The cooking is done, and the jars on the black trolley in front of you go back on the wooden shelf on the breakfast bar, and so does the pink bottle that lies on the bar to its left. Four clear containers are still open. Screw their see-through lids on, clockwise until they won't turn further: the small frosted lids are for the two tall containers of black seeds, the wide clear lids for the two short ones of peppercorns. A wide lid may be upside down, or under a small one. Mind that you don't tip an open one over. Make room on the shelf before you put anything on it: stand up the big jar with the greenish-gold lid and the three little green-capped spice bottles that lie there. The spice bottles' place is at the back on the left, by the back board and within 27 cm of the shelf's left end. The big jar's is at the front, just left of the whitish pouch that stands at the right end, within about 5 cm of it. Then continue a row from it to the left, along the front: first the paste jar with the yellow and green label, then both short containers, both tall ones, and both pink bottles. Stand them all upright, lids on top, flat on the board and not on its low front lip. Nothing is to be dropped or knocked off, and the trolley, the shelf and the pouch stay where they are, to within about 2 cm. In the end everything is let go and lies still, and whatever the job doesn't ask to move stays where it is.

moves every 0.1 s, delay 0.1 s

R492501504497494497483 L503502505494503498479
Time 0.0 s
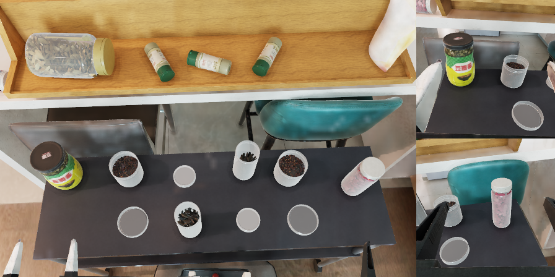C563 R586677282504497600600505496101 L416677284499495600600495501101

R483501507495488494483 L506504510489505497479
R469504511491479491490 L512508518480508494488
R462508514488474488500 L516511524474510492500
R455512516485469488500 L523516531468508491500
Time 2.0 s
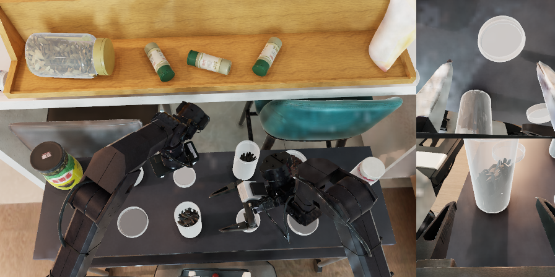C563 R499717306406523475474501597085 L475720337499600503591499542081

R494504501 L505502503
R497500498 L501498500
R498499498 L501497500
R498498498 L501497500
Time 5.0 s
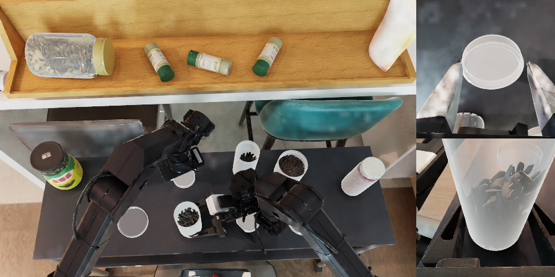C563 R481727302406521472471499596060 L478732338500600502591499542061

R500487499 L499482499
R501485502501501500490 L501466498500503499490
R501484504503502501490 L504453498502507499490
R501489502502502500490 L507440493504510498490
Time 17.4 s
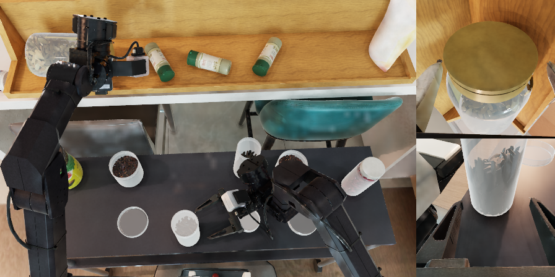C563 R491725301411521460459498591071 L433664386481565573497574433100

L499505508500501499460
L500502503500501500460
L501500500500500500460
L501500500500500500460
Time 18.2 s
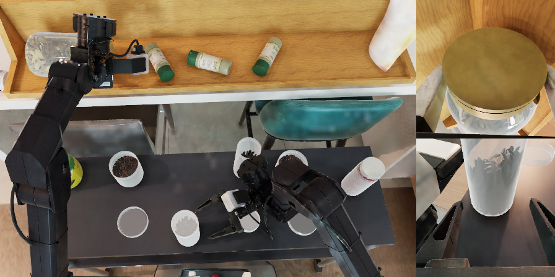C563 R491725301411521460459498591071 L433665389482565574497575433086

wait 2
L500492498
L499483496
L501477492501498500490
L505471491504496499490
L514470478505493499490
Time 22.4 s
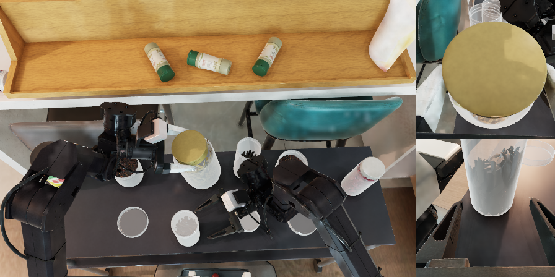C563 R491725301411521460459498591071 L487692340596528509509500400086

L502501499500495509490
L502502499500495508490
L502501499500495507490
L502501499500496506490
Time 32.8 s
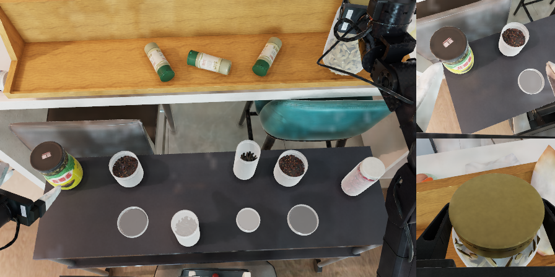C563 R578630393521526594598498479086 L411664311525558578595500469099

R499503503506501502490
R496493496506500502490
R496485494505499502490
R496486495504499502490
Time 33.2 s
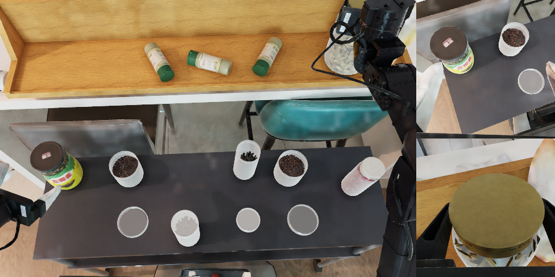C563 R580635397525523594597498475086 L411664311525558578595500469099

R496485495504499502490
R496485496504499502490
R496485496504499502490
R496487496504499501490
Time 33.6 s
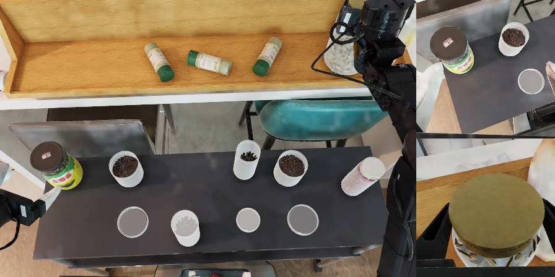C563 R580635397525523594597499475086 L411664311525558578595500469099

R497487497503499501490
R498489498
R499493499
hold
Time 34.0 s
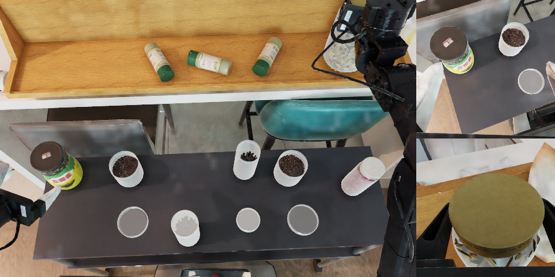C563 R579632396524521595597500475086 L411664311525558578595500469099

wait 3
R500504500
R500507500
R500511500
R501510499501500500490
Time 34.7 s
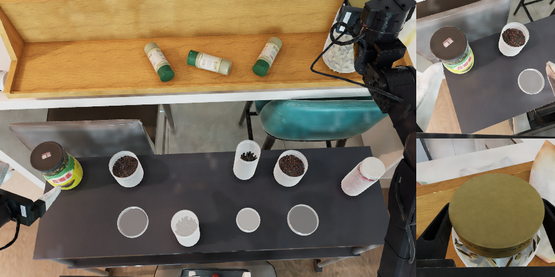C563 R579634396524521595597500476086 L411664311525558578595500469099

R501508499
R501507499
R501506500
R501506500
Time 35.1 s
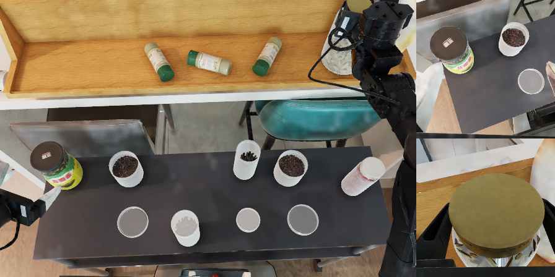C563 R579635396524519595597501476086 L411664311525558578595500469099

R501506500498501499515
R500506501498501499515
R500506501498500499513
R499509501
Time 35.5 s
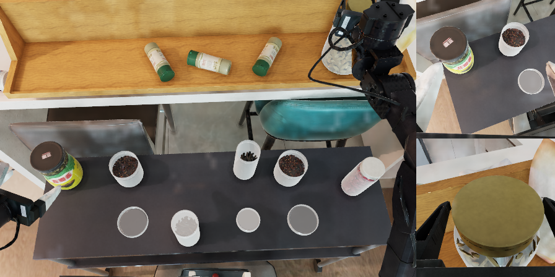C563 R579634395524518595597502475098 L411664311525558578595500469099

R500509501
R501507501
R501505501
R501504501
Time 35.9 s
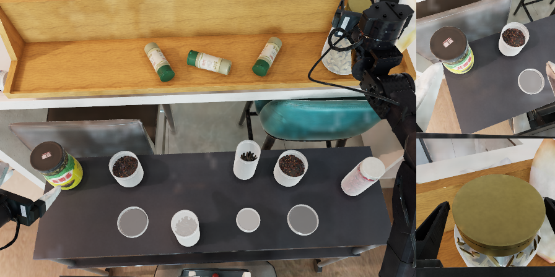C563 R579635395524518595597501475099 L411664311525558578595500469099

R500503501
R500502500
R500502501
hold
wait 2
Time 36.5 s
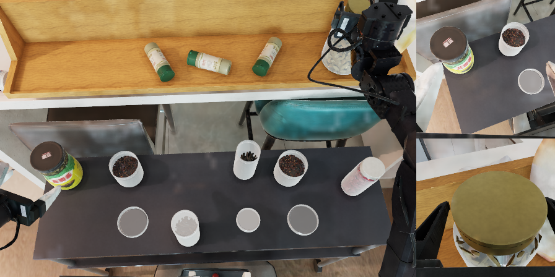C563 R579636396524519595597500475099 L411664311525558578595500469099

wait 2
R498498491
R496496483
R495493478
R494488477
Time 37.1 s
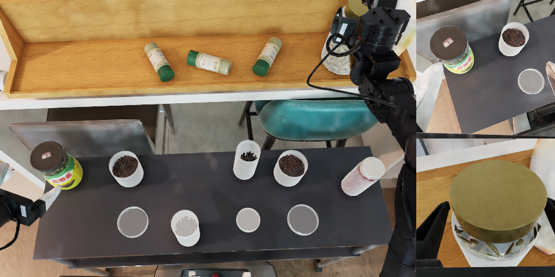C563 R578638393524521595597499475099 L411664311525558578595500469099

R495488477
R495491478
R495491477
R494491475
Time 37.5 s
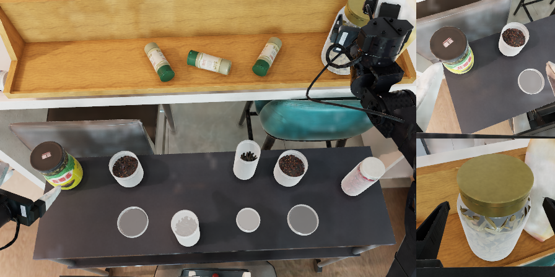C563 R576635385524521595597499475099 L411664311525558578595500469099

R490493476501501501500
R485495478
R471505485499501501468
R460514491497502502468
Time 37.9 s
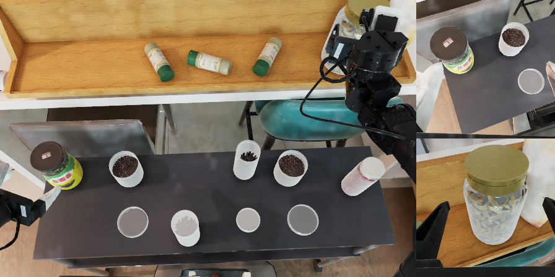C563 R572634377526520594596500473094 L411664311525558578595500469099

R447524501495500503480
R441532510493498503500
R440538512494499502500
R440540512495500502500
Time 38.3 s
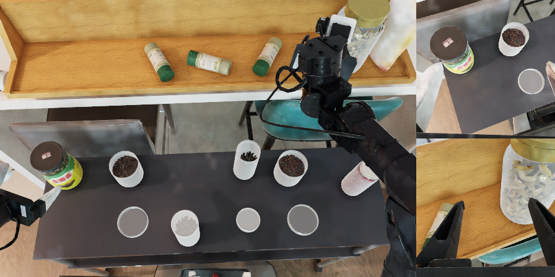C563 R553642377526527593596503472069 L411664311525558578595500469099

R441541508497503502500
R444541505499506500500
R454539497498505498500
R465536492497504497500
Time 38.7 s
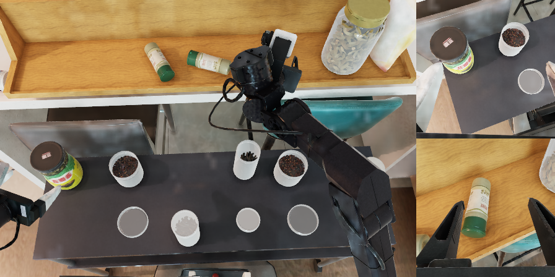C563 R533656380532530590594505466069 L411664311525558578595500469099

R482528489496503497500
R491522489495501499500
R498511493497501500500
R500503497
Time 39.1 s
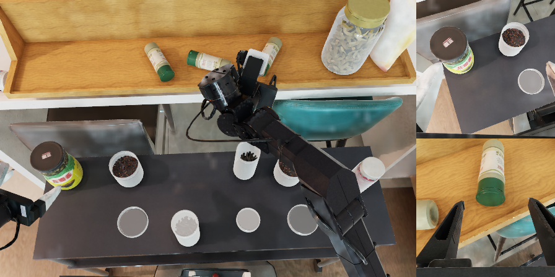C563 R526666377535534587593500462069 L411664311525558578595500469099

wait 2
R501503506
R503506514
R507510522
R512511527
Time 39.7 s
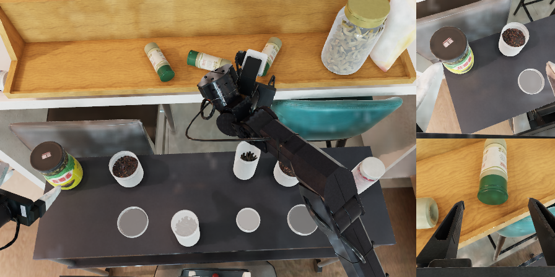C563 R525668379535534587593500463069 L411664311525558578595500469099

R512509524
R509508520
R506506516
R506505514
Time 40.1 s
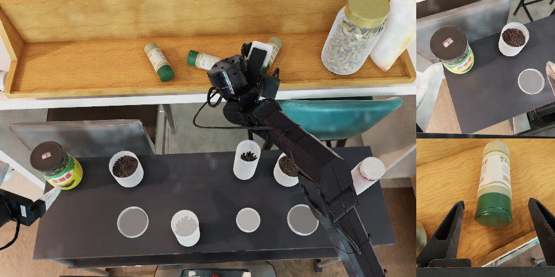C563 R529672387536535587593500462069 L411664311525558578595500469099

R504503509501500500460
R503501505501500500460
R501500502500500500460
R501499501500500500463
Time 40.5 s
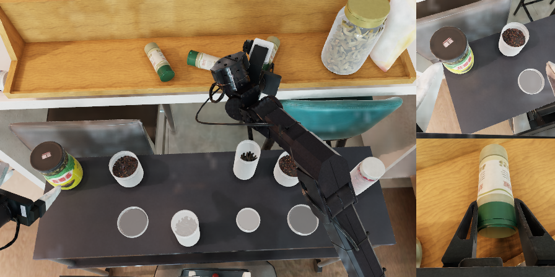C563 R530673389536534587593500462037 L411664311525558578595500469099

R501499501500501500464
R502500501500501500465
R501500501500500500465
hold
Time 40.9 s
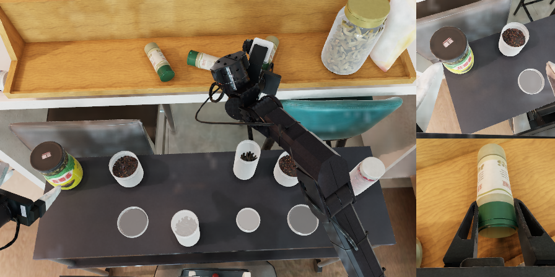C563 R530673389536534587593499462036 L411664311525558578595500469099

hold
hold
hold
R501491500 L507503502500506501464
R501483500 L514504503500512502464
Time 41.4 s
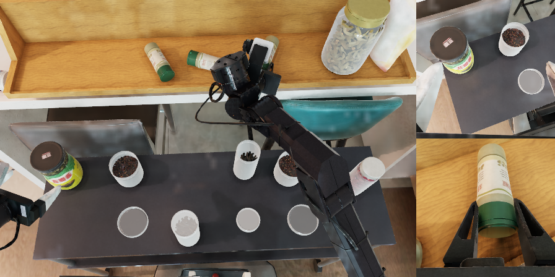C563 R530673389536534587593499462036 L411664311525558578595500469093

R497478496503502502490 L525508504500521504477
R493476492506503505490 L533511505501527505495
R484480478506503507490 L539513506501531505500
R475484465504502508490 L542514507502534506500
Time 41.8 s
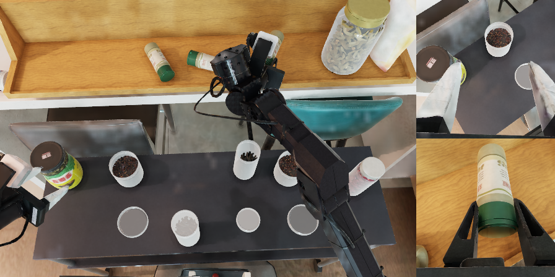C563 R531666388539533586591504458036 L421666313543558569581509442064

R467483450500498509490 L544516506502535506500
R465481443498496511490 L545516506503535505500
R465479440496492514490 L545515506504535505500
R464481440493489516490 L544516506505535505500
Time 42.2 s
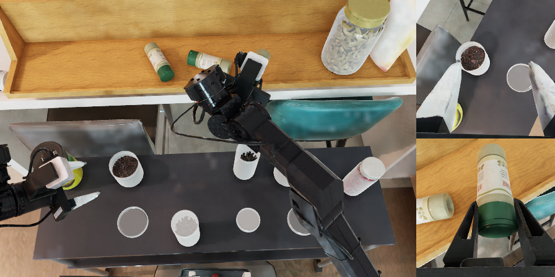C563 R519664370533540586590516458036 L438672314566560546543520412064

R464490441487487519490 L540515505505531505500
R462498443483485522490 L536514504504527504500
R461506449480486525490 L528510503504521502500
R463510452477487526490 L521507502503515501500
